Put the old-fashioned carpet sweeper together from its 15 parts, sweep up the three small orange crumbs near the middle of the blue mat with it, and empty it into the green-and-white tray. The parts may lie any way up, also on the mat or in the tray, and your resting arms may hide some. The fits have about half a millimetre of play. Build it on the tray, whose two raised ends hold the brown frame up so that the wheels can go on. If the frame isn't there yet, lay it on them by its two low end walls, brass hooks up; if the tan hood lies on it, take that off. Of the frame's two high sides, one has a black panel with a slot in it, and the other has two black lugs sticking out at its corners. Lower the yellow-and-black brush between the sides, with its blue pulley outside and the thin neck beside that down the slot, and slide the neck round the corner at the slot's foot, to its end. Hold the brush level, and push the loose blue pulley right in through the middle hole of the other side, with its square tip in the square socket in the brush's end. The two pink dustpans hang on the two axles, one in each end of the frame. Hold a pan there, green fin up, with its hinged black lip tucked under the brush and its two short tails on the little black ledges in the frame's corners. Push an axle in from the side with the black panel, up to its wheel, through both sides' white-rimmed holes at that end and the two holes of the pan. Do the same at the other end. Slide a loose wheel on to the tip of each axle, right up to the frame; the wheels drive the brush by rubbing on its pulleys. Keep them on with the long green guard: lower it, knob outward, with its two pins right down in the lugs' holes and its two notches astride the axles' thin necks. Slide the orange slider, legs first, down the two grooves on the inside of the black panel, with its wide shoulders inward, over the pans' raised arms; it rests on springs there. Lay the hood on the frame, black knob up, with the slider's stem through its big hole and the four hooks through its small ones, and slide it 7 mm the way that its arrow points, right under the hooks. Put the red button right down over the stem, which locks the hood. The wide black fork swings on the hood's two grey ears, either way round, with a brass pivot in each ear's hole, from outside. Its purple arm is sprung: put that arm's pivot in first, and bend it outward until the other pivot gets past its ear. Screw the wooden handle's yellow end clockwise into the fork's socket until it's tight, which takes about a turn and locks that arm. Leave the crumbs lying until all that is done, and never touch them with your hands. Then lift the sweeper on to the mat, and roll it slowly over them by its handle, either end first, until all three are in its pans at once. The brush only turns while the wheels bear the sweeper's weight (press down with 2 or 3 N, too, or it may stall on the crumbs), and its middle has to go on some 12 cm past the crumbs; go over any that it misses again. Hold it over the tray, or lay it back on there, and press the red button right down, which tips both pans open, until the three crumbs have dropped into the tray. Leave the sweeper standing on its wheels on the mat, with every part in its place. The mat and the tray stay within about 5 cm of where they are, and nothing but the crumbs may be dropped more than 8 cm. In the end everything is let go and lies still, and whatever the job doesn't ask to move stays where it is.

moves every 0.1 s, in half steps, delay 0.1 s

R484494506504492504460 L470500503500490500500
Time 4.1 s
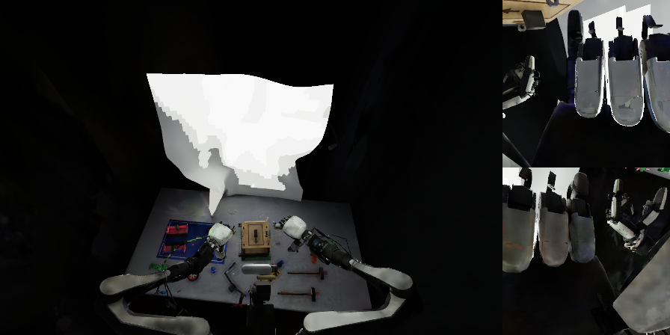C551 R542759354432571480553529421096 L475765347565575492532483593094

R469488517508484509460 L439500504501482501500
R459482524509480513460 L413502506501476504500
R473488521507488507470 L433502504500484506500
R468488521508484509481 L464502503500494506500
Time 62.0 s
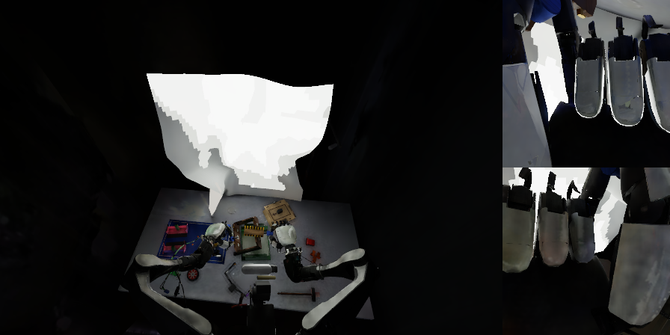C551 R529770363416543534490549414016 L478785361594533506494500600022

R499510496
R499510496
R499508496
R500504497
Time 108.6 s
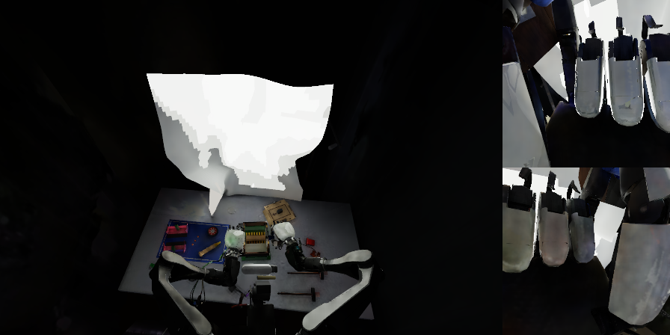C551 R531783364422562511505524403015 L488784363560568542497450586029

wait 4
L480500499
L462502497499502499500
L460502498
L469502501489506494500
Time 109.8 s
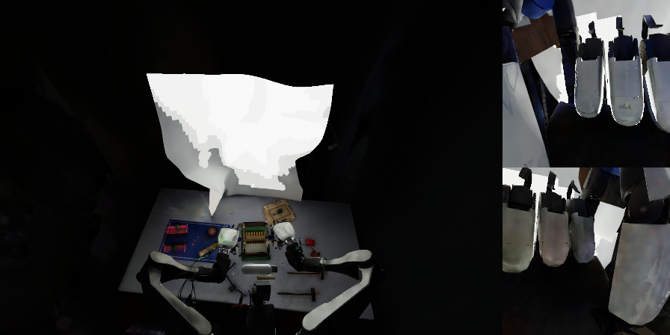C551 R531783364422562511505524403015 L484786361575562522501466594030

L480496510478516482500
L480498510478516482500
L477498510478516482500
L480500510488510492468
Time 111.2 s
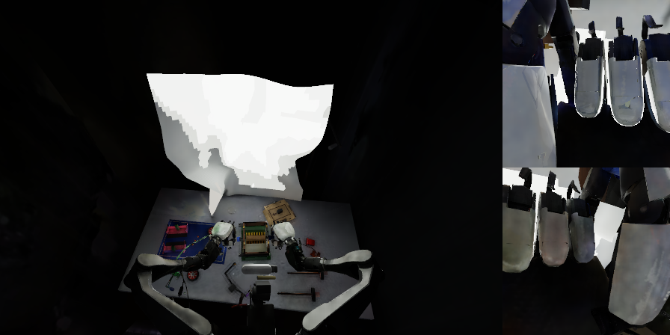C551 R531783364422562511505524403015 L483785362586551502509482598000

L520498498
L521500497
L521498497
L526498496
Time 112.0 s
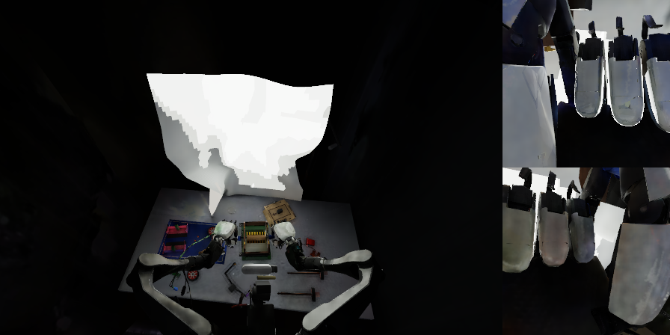C551 R532783364422562512505524403015 L484786363585553503508482598000

L526498490499504496500
L526498490499504496500
L526498490497504494500
L523498490497504494500
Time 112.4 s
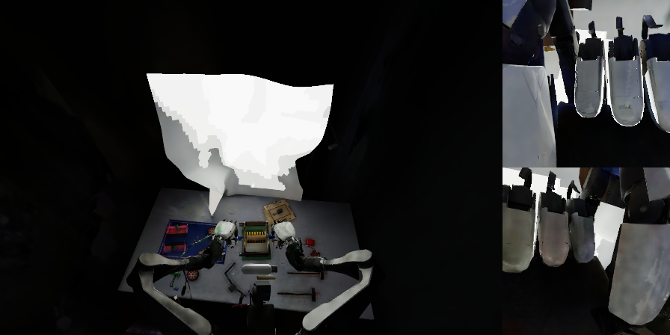C551 R532783365423562512505525403015 L485786363585553503508482598000

R496500498 L520498492
R494500497 L516498494
R493500495 L512498495
R492500497 L509498495
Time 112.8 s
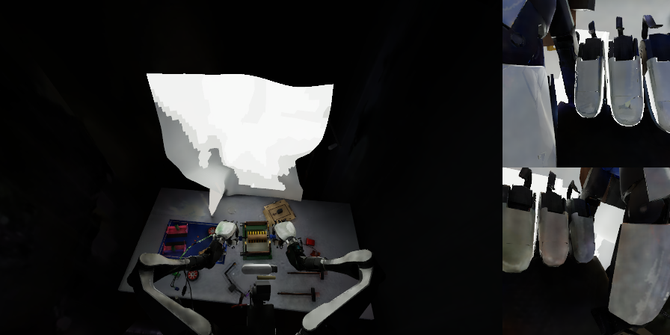C551 R533783365423563513504525403015 L486785363586552502508482598000

R492500497 L507498496
R492500497 L506498497
R492500497 L504498499
R492500497 L504500499
R493500495 L504500499
R494500497 L504498499
R494500497 L504498499
R494500497 L504498499
R494500497 L504498499
R494500497 L504500499
R494500497 L504498499
R494500497 L504498499
R494500497 L504498499
R494500497 L490498498
R494500497 L477500499
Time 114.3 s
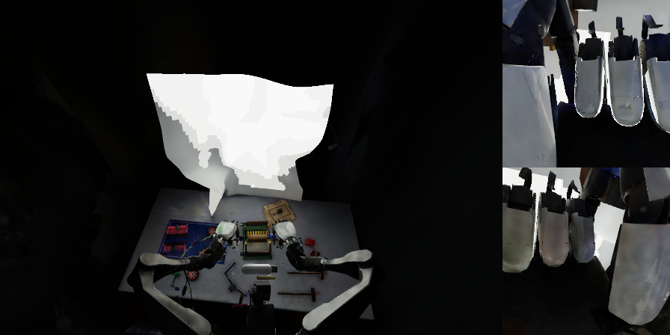C551 R533783365423563513504525403015 L486785363586551502508483598000

R494500497 L470500500
R496500498 L463504501
L459508502501498507500
L456508505501496507500
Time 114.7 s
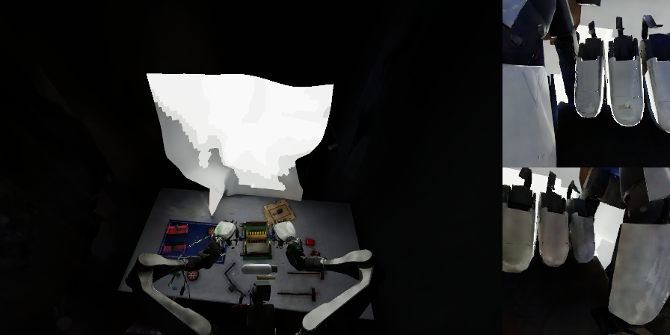C551 R532783365423563512505525403015 L486784362588548500510482598000

L454508506501494507500
L451506509502494509500
R503502500 L449506509501494510500
R504500502 L450506510501494510500
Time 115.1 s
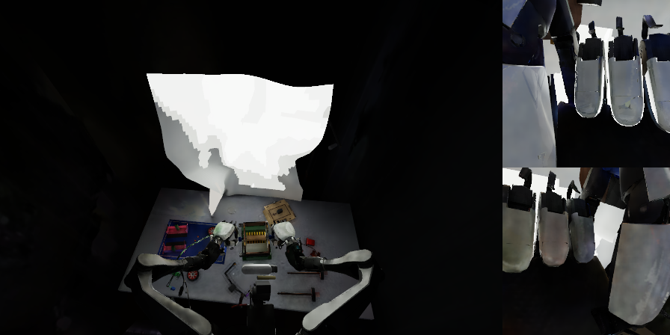C551 R532783364422562511505524403015 L485784361588547499510482598000

R507500502 L453506513502494509500
R507500502 L455506513502494509500
R507500502 L455506516504494510500
R507500502 L455506516504492510500
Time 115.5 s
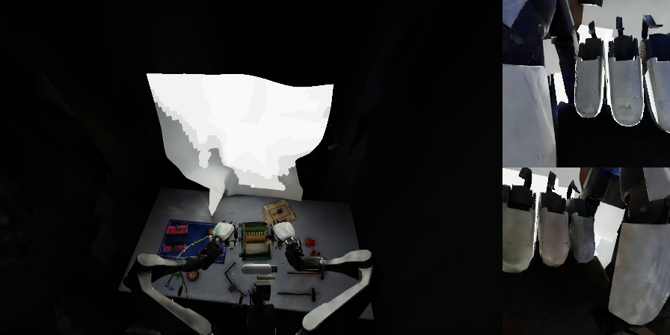C551 R531783364422562511505524403015 L485784361588547498511482598000

R506500503 L455506516504492510500
R506500503 L468504513501494507500
R506500503 L477500510501496504500
R506500503 L487498506
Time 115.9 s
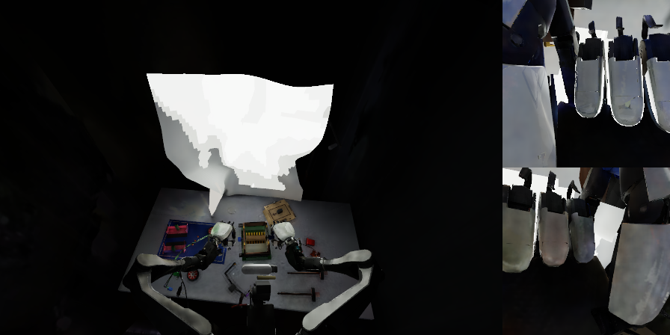C551 R531783364422562511505524403015 L481785362587550500510482598000

R506500503 L494500503
R504500504
R503500503
R503500503
R503500503
R503500503
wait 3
R503498503501500499490 L510500496
R503496503503498497490 L520500492
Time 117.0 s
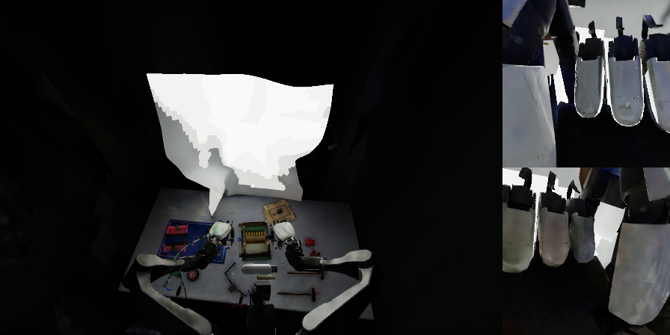C551 R531783364422562511505524403015 L479785362586551501509482598000

R503498503 L520498492
R503498503 L523498490
R503498503500498497490 L520496492
R503498503 L517496495
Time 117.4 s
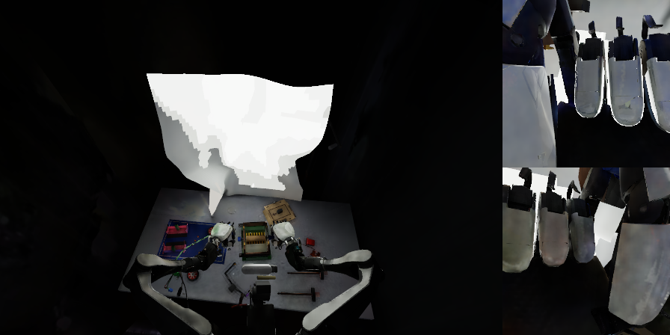C551 R531783364423563510507525403015 L481786361586551501509483598000

R503498503 L516496497
L516496499
L516496499
L517496498
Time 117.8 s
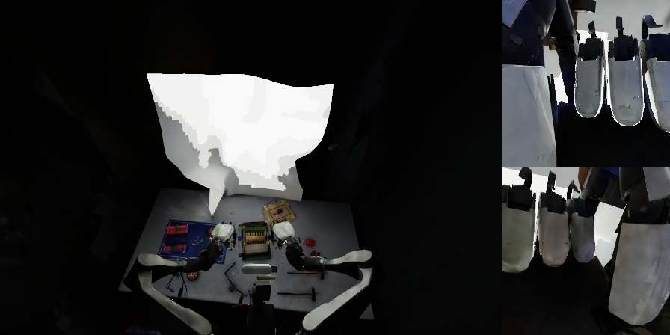C551 R531783364423563510508524403015 L483786360586551501509483598000

L517498498
L517498501
L513496499
L510496499
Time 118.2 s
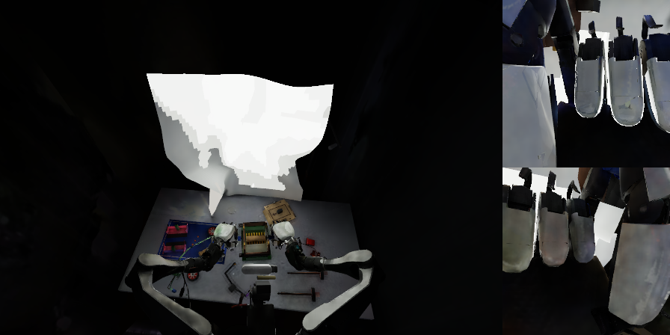C551 R531783364423563510508524403015 L485786360586552502508483598000

L508498500
L507498499
L507498499
L507498499
L507498499
L506498497
L503500497
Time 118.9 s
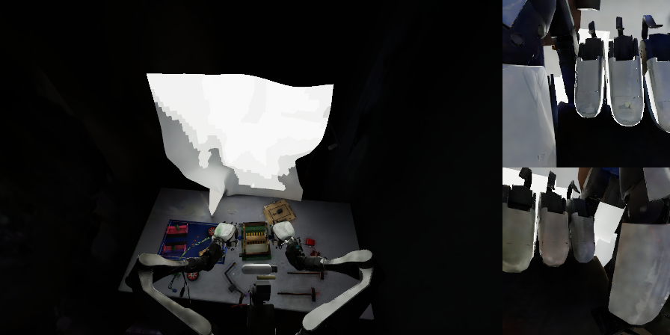C551 R531783364423563510508524403015 L485785361586551502508482598000

L503500497
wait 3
R499500499 L493500498499500499540
R497502497499502501490 L486502499499500499540
R497502497 L482502501500500500536
R494502497 L479502503500498500522
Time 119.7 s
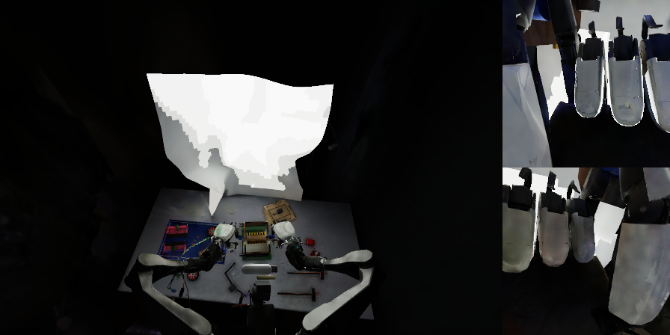C551 R532783365423563511507524403015 L485785360587550501509483598026

R494502497 L478500506500498503514
R493502495 L481498512492490494509
R493502495 L482494516483480481507
R494502497 L482494516478478476505
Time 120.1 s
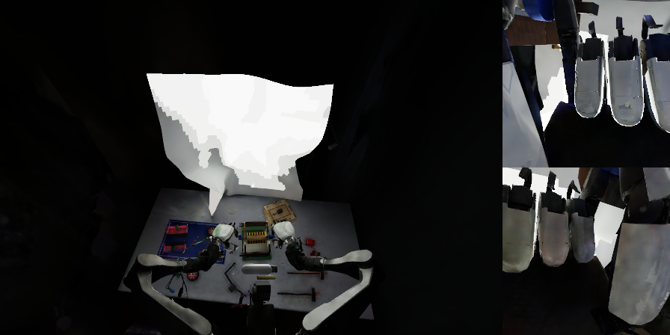C551 R532783365424564511507525403015 L484785359591542501503490599035

R496502496 L479494516480478478505
R496502496 L481496515489486491500
R496502496 L481498515499494501500
R497500497 L484498512
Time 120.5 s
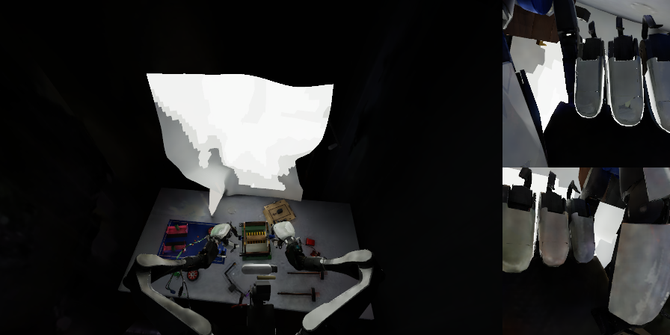C551 R532783365423563511506525403015 L484785360594532505495501600036

R497500497 L483500510
L484500509
L484500509
L485498508
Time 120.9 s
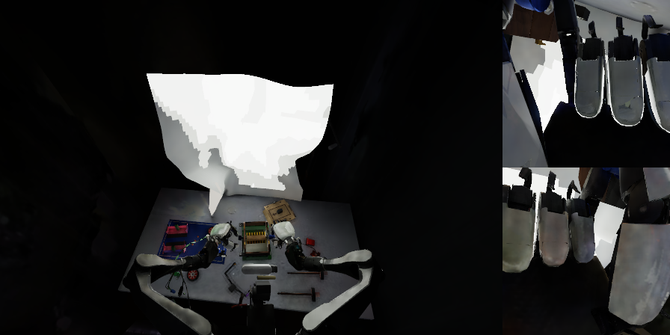C551 R532783365423563511506525403015 L484785360594533505495500600036

L491500505
L494500503
hold
hold
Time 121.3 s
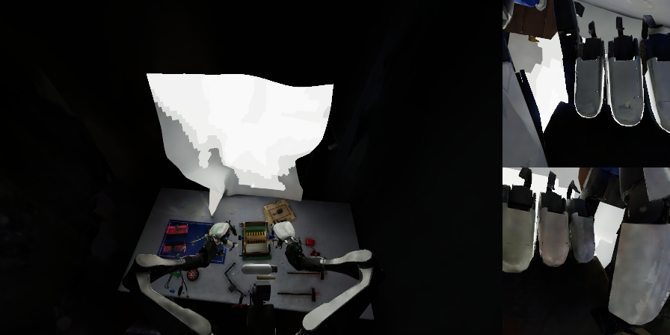C551 R532783365423563511506524403015 L482784361594534506494500600036

hold
L511500503500508497500
L522502507500514497500
L517504506500512500500
L518502505500510500500
L518502505500510500500
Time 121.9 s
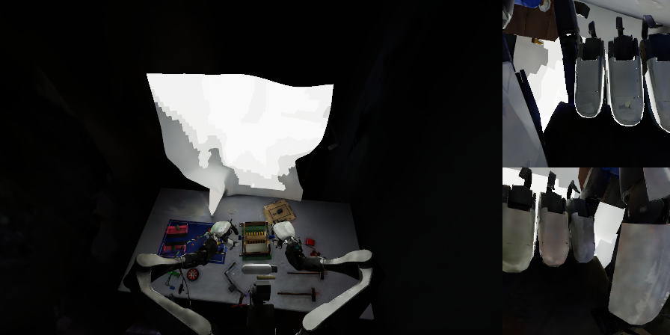C551 R532783365423563511506524403015 L484785362594533500500499600036

L518500508499510499500
L513500505499506499500
L513500502500504500495
L516502499500502500495
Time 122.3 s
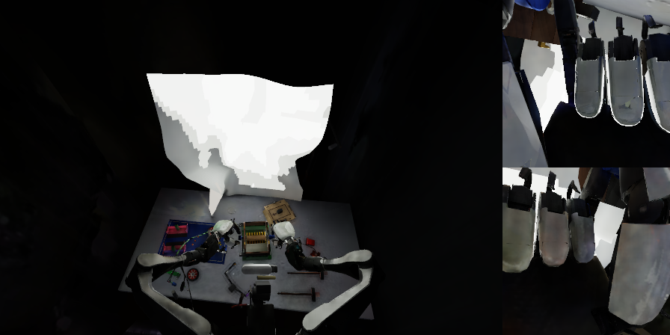C551 R532783365423563511506524403015 L487784363594533495505500600036

L519500497
L513500496499500499465
L509500498499500499465
L506500497499500499479
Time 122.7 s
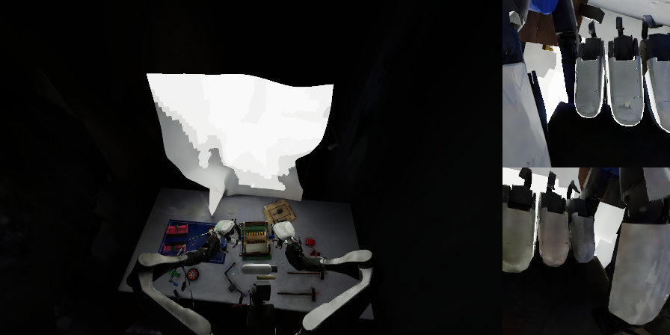C551 R532783365423563511506524403015 L488785363594533495505500600023

L504500499500502500482
L504500499500502500482
L504500499500500500483
L504500499
L504500499
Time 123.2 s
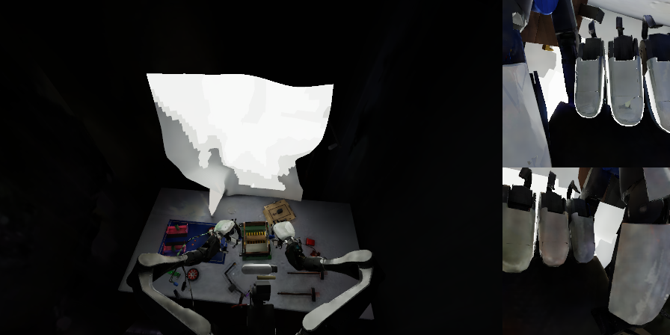C551 R532783365423563511506524403015 L488785363594533495505500600022

L504500499
L504500499
L504500499
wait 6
R501502499500502503490 L500500497500496500490
R500504497 L497502497500492500490
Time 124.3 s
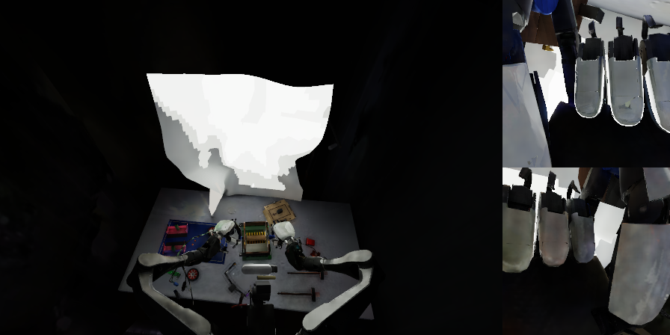C551 R532783365423563511506524403015 L488785363594534496505500600022

L497502494500490500490
L496502496500490500490
R500502500500502503490 L497502494499490501490
L493502495499488501490
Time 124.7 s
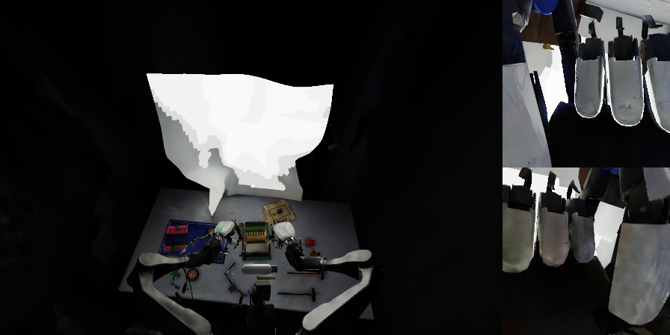C551 R532783364423562512505525403015 L489785363594533501499499600022

L493500495499488501490
L492502494500488503490
L492502497501494501490
L492502497
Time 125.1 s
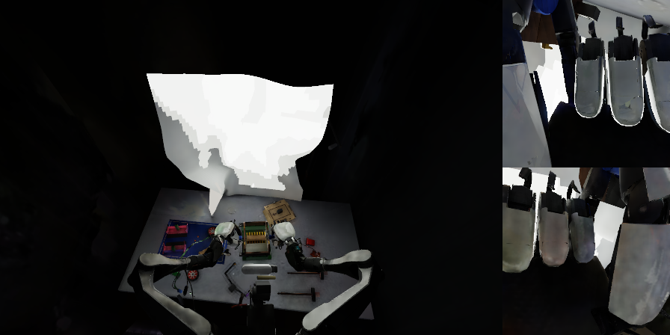C551 R532783364422562512505525403015 L489784362594533508492499600022

L489502499
L489502499
L489500499
L489500499
L490502501
L493502501
L494502500
L494502500
L497502500
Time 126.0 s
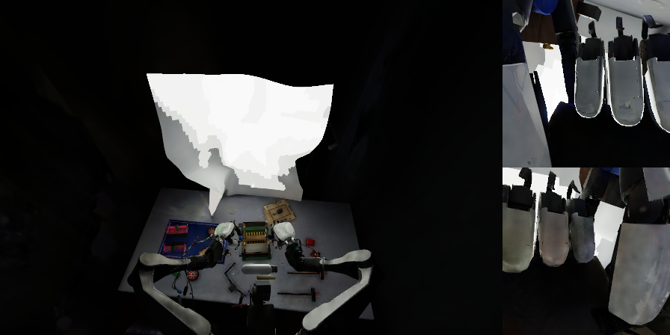C551 R531783364422561512505525403015 L489784362594533508491499600022

hold
hold
L504498502
L510496502
L515496502
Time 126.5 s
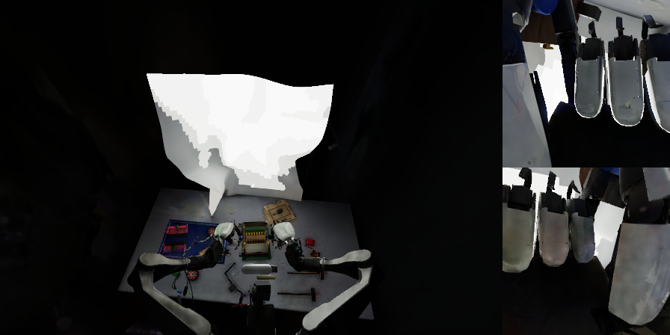C551 R531783364422561512505525403015 L489784362594534508492499600022

L517496504
L517498504
L518498502
L517498501
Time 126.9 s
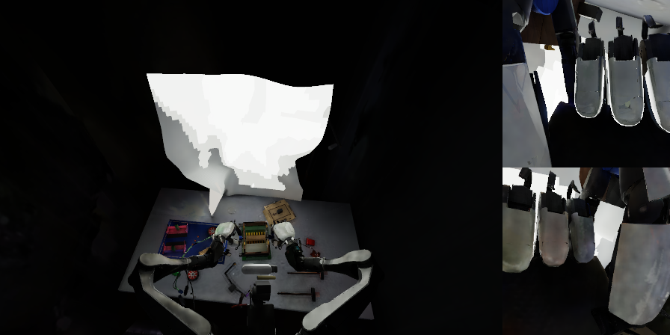C551 R531783364422561512505525403015 L489784362593535509491499600022

L514500501
L514500501
L513498499
L513498499
L511500501
L511500501
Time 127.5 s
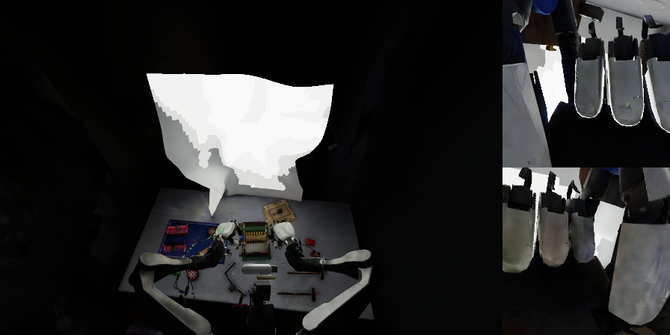C551 R531783364422561512505525403015 L490784362593535509491499600022

L510500499
L509500498
L509500498
L507500499
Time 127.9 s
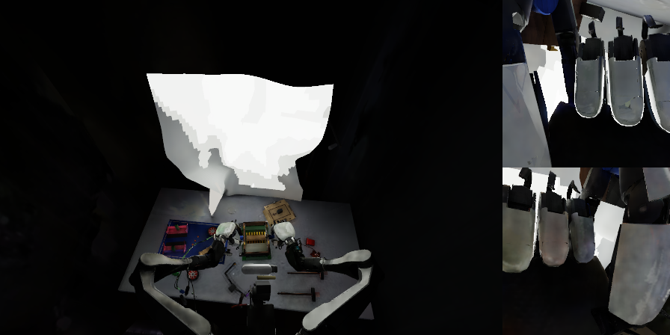C551 R532783365422561512504525403015 L490784363593535509491498600022

L507500499
L507500499
L507500499
L506500497
L506500497
L506500497
L506500497
L504500499
L504500499
L507500499
L510500499
L511500498
L513500499
L510500499
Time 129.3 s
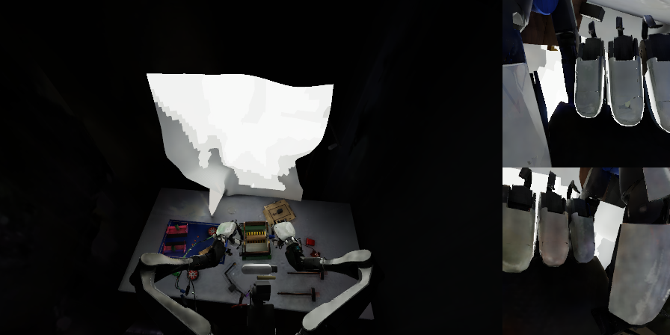C551 R532783365422562513504525403015 L491784363593535509491498600021

L509500498
R497500497 L507500496
R497500497 L507500496
R497500497 L507500496
L509500498
L509500498
L507500496
L507500496
L507500496
L507500496
L507500496
L507500496
L502502496
L497502494
L497502494499500499519
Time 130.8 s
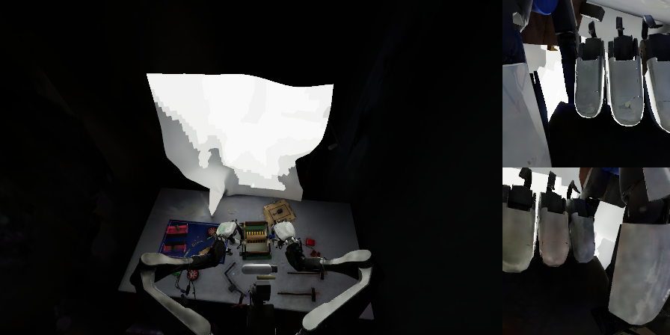C551 R532783365422562513504525403015 L491784363593535509491498600021

L497502494497500500519
L499500496499500499515
L500500494499500499509
L502500493499502499507
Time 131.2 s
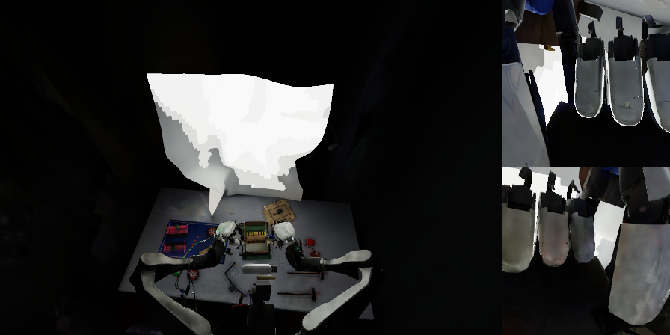C551 R532783365422562513504525403015 L490784363593534510490498599028

L503500494499502499505
L503500494499502499505
L503500494499502501505
R501500501510502499490 L490500495499500501505
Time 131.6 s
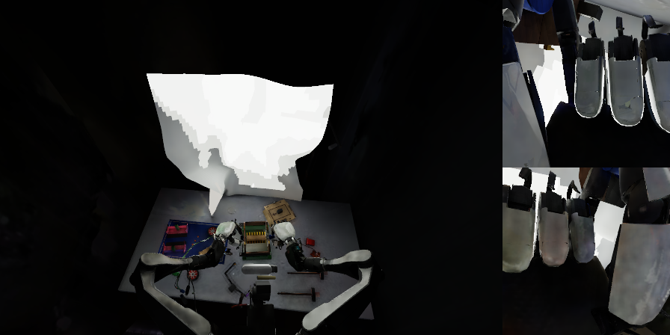C551 R532783364422562512504525403015 L490784363593535510490498600029

R503500503518502499490 L482500498500500500505
R503502503520502501490 L476500500
R504502504517502501490 L471500504
R505500506516502499490 L468500510
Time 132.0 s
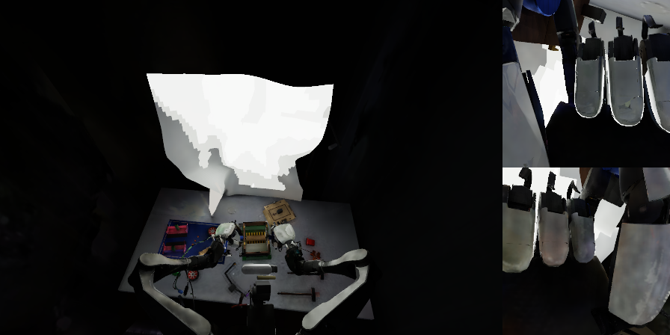C551 R531783364422560518504534406015 L490784361594532507492500600030

R505500506516502499490 L464500511503496506500
R508500506516502499490 L463502512503496506500
R508500506513502499490 L464502514501496504500
R511500506521502500490 L467502514504494504500
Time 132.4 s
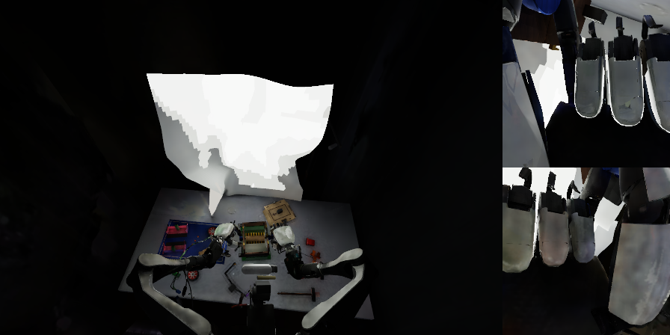C551 R530783364421557523505542410015 L489784360595531506493501600031

R512500508528502499490 L472502514504494504500
R512502508533504500490 L474500516504494504500
R514502509534504499490 L477500516504494504500
R514502509523504498490 L477500516504496504500
